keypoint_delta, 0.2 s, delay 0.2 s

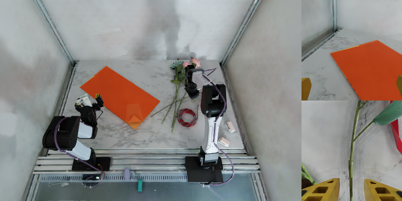R 283 937 597, 20 98 6, 37 -2 -93, 27. L -364 843 512, -31 16 94, 94 -13 33, 93. Camera 967, 1 86 51, 100 -1 0

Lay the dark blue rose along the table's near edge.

R501502501499500496497501505 L500500500
